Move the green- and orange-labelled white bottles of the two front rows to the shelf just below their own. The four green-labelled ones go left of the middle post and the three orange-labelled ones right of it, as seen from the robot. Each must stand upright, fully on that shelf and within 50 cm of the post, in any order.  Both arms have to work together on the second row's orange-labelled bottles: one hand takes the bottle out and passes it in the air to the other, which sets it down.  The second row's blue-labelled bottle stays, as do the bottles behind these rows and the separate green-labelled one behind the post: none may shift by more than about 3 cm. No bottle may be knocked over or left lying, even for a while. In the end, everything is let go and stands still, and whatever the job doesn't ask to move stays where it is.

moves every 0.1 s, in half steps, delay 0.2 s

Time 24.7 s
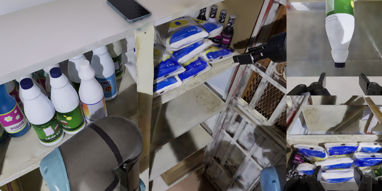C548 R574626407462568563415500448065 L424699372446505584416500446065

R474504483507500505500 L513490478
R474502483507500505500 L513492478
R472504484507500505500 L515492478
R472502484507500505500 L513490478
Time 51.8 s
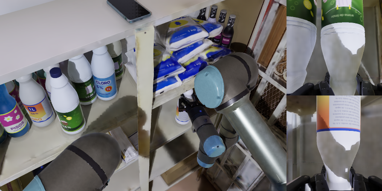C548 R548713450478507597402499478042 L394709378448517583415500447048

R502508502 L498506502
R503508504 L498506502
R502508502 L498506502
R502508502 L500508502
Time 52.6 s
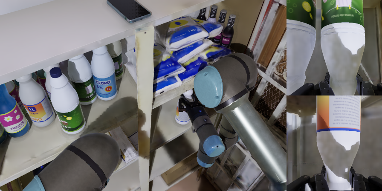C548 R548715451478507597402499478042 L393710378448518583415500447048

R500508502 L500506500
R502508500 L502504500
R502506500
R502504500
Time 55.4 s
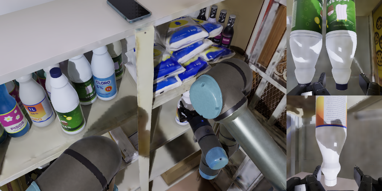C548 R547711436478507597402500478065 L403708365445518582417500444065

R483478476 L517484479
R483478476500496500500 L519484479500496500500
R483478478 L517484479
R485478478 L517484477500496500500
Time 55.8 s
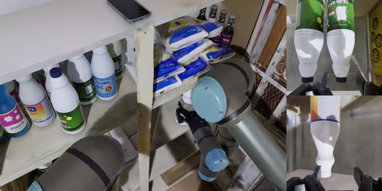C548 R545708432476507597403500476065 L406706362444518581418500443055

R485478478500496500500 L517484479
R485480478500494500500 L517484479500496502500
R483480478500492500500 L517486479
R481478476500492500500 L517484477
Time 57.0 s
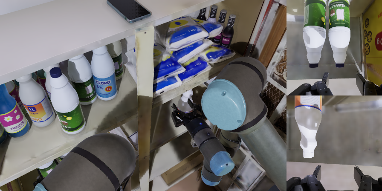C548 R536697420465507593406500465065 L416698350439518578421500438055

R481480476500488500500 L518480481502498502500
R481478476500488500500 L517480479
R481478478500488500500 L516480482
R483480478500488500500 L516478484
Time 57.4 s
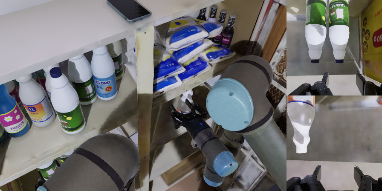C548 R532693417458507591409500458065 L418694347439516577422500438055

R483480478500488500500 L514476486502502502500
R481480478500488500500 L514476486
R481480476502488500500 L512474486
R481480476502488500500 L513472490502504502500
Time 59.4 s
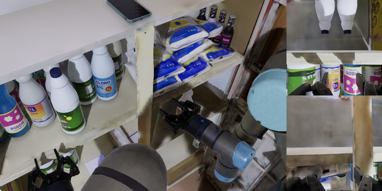C548 R517674398429507570430499429065 L423669345450508586414500450055

R485476482502488500500 L497470508
R485476482500490500500 L498470512
R485472482500488500500 L498468512
R488474484500490500500 L498470512500502500500
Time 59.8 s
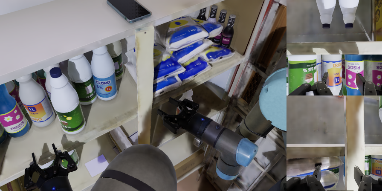C548 R514670395424507564436500423065 L423664347452506588412500452055

R486474484500490500500 L495470511
R485474482500490500500 L498470512502504500500
R485472482500488500500 L498468512
R485474482500490500500 L498470512
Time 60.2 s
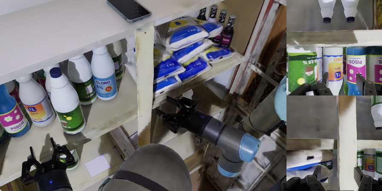C548 R512666392420507560440500420065 L423659349453506588412500453055

R488474484500490500500 L497470510
R488474484500490500500 L495472511500502502500
R488470484500490500500 L496470513
R488472485500490500500 L496470515
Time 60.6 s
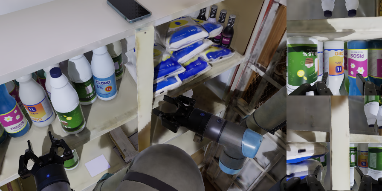C548 R509661389416508554446500416065 L422653351454506588411500454055

R486470484500490502500 L496468513
R486470484502490502500 L496470513
R486470484500490500500 L496470513
R488472484500490500500 L498472512
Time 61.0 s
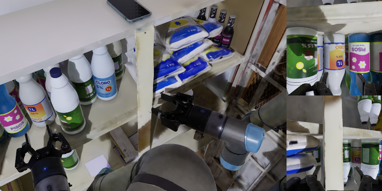C548 R507656386413507549451499413065 L421648353454505589411500454055

R488472484500490500500 L496470513500502500500
R488472485502490500500 L496470513
R488470485500490500500 L496470513
R488470485500490500500 L498470512
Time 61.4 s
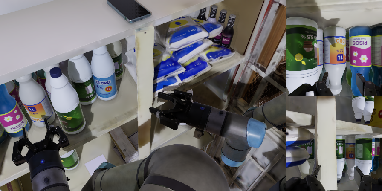C548 R505651383410508543457500410065 L420643355455506589411500455055

R488470485500490502500 L496470513
R488470485500490502500 L496470515
R488470485500490500500 L496470513500502500500
R488470485500492500500 L498470512
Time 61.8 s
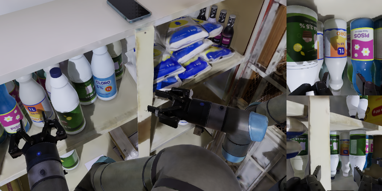C548 R503647381408507538462500408065 L420639357455506589411500455055

R488470487502492500500 L498470512
R488472485502490500500 L498470512
R488470484500488500500 L496470513
R488470485500490500500 L496470513
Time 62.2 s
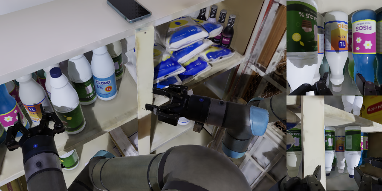C548 R501642378406508532468500405065 L419633360456506590410500456055

R488470485500490502500 L496470513500502500500
R488470484500490500500 L496470513
R488470484500490500500 L496470513
R488470485500492500500 L496470513
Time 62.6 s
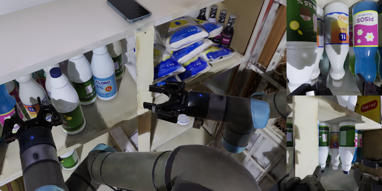C548 R499637375404507526473500404065 L419629362457506590410500456055

R488472485502490502500 L496470513
R488472484500490502500 L498470512500502500500
R488470484500490500500 L498470512
R488470485500490500500 L498470512
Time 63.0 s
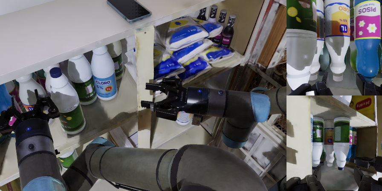C548 R497632373402507521479500402065 L418624364457506590410500457055

R487470482500490500500 L498470512
R488472484500490500500 L496470513
R492480489 L497480508
R497490494 L499490504
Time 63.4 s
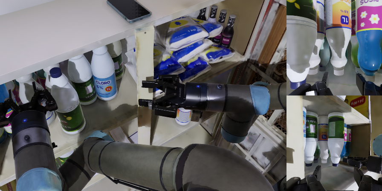C548 R494628370401507515485499401065 L417619366458506590409500458055

hold
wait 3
L495500511
L491500521
L488500532
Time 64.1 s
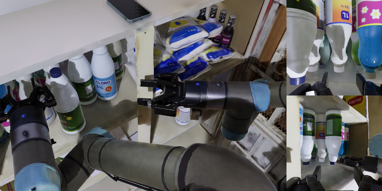C548 R494626369401508513487499401065 L417617367458506590409500458055

L488502532
L488502532
L486504532500502500500
L486504532
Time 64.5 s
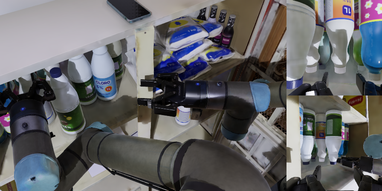C548 R494626369401508513487499401065 L415616373458506590409500458055

L488504530
L490502528
L488504528
L488504528
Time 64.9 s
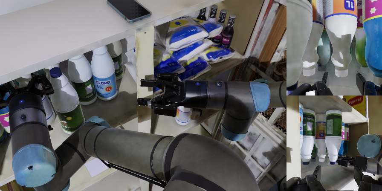C548 R494626369401508513487499401065 L413616378458505591409500458055

L487504526
L489502524
L489504522
L491504519
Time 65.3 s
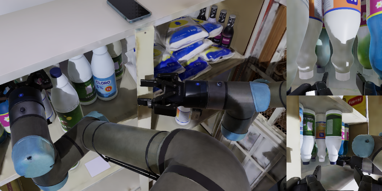C548 R494626369401508513487499401065 L411616383458505591409500458055

L492504515
L492504515
L494504513
L494504513
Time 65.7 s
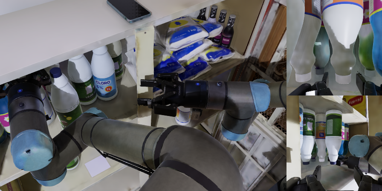C548 R494626369401508513487499401065 L410616385458505591409500458055

L495504511
L493504511
L495504509
L497504506500500500460
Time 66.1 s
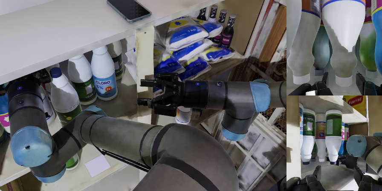C548 R494626369401508513487499401065 L409616388458505591409500458055

L499504504500500500460
L498504502500500500460
L498502500500500500463
L498502500500500498469
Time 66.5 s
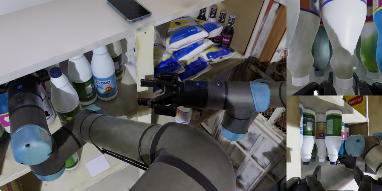C548 R494626369401507513487499401065 L409616389458505591409500458033

L498502500500500498469
L500502500500500500469
hold
hold
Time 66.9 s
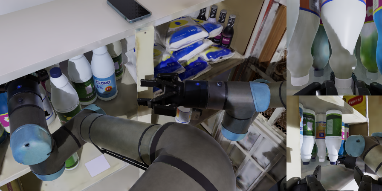C548 R494626369401507513487499401065 L408616389458505591409500458030

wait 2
L500490500
L500478500
L500476500
L502476500
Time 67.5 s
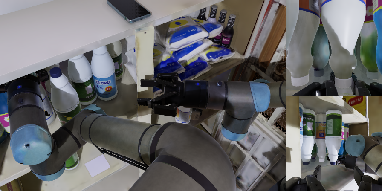C548 R494626369401507513487499401065 L408616389458506591409500458030

L502484500
L502486500
L502486498
L502488498
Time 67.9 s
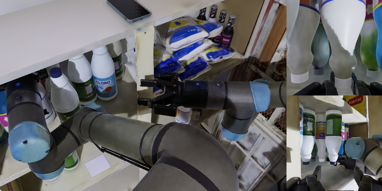C548 R494626369401507513487499401065 L408615389459506591409500458030

L500492498
hold
hold
hold
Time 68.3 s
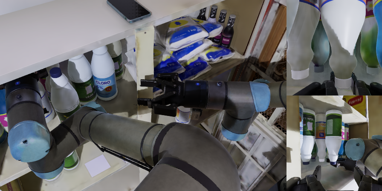C548 R494626369401507513487499401065 L408613389458505591409500458030

hold
R489500493500496500500 L505500489
R478500487500494500500 L509500479
R469500482500490500500 L514500470
R471502480500490500500 L512502470
R471502482500490500500 L514502470
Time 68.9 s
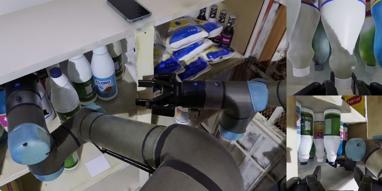C548 R491626367401507510490499401065 L410613386458505591409500458030

R471502480500492500500 L512502470
R469500480502492500500 L514500470
R471502480500492500500 L512500472
R471502482500490500500 L514502472
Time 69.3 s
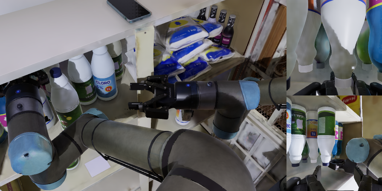C548 R487626365400507505495500400065 L411613381458505591409500458030

R471502480500490500500 L514502472
R469502480500490500500 L514502470
R469502480500492500500 L514502470500502498490
R471502482500490500500 L514502470
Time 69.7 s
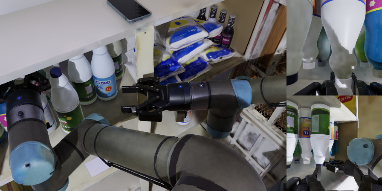C548 R481626361400507499501500400065 L414612376458505591409500458030

R471502480500490500500 L516502472
R471502480500490500500 L514504472
R471502480500492500500 L514504472
R471502480500492500500 L514504472
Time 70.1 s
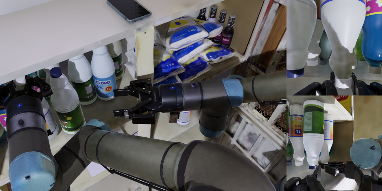C548 R476626358400507493507500400065 L417612370459505591409500459030

R471504480500490498500 L516502472500502500490
R469502480500490498500 L516502472
R471502480500490500500 L516502470
R469502480500492500500 L516504472
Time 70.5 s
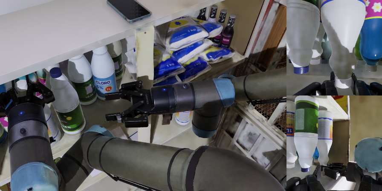C548 R471626355401507488512500401065 L419612365460505591408500460030

R471502480500490500500 L514504472498502500490
R471502480500490500500 L514502472
R471502480500490500500 L514504472
R471504480500492500500 L516504472
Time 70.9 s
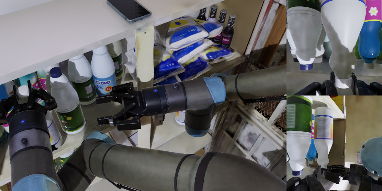C548 R466626351402507482518500402065 L422612360461505592408500461030

R469502482500492500500 L516504472500502500490
R469504482500492500500 L516502472
R469502482500492500500 L514504472
R471502480500492498500 L514504472
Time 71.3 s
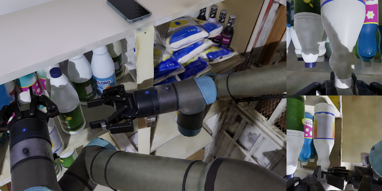C548 R460626349403507477523500403065 L425612354461505592408500461030

R471502480500494500500 L516504472500502498490
R471502482500494500500 L516502472
R470504484 L516504472
R468502486500496498500 L514504472
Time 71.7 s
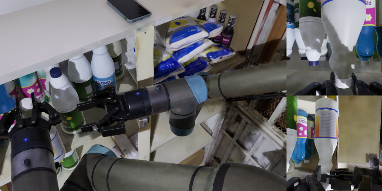C548 R456626346404507474526500404065 L427612350462505592408500462030

R468502486 L515504476500502500490
R470502490 L517502477
R479502491 L512504484
R483504492 L513504490
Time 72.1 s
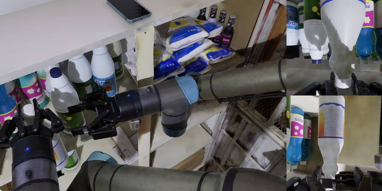C548 R451626344404507472528500404065 L430612345463505593407500463030

R485502494 L511504494498502498490
R481502493 L518504498
R481502493 L518504502500504498490
R481504493 L519504504
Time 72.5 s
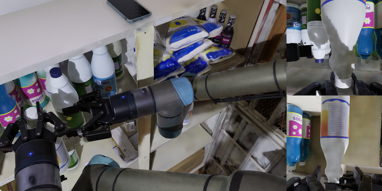C548 R447626343404507472528501404065 L433612343464506593407500464030

R483504494 L515504504
R485502494 L513506504498502500490
R487502494 L513504504
R489502495 L510504503
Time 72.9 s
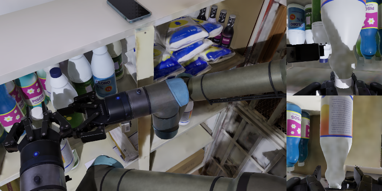C548 R444626342404507472528501404065 L436612344465505594406500465030

R489502495 L510506503500502498490
R489502495 L506504503
R489502495 L508504503
R491504495 L508504503
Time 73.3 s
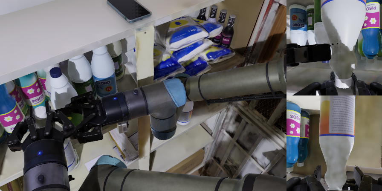C548 R442626341404507472528501404065 L437612344466505594406500466030

R491504495 L506506501500502498490
R493504495 L506504503
R493502495 L505504503
R494502497 L505504503
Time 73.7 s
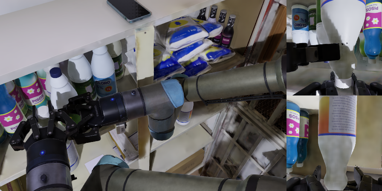C548 R441626341404507472528501404065 L439612344467505594406500467030

R492502497 L504504501
R494502497 L506504501
R493502495 L504504501
R493502495 L505506503500502500490
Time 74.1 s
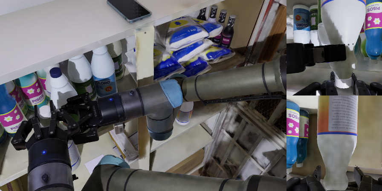C548 R440626341404507472528501404065 L440612345467505594406500467030

R491502495 L506504503
R494504497 L506504503
R494504497 L504504501
R495504497 L502504502
